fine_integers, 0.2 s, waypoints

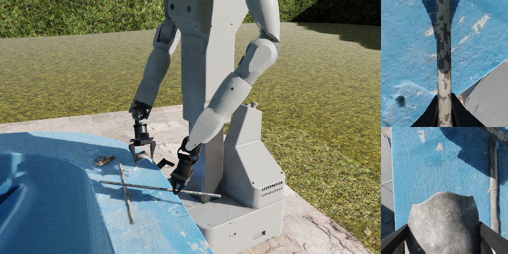R 281 -87 94, 17 46 -87, 94 -35 0, 71. L 282 179 53, 20 -24 -95, -81 -59 -2, 13. Base. Camera 1107 1472 884, -53 -77 -34, -82 57 0
28110,-8696,9394,-22878,-15861,-6025,7093,28218,17949,5283,26611,-13575,4322,1304,0,0,0

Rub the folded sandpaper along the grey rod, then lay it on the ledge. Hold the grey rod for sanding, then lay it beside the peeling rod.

28606,-8109,9397,-22862,-15770,-6100,6429,30212,18559,5489,25497,-15387,4058,0,-12,-4,0
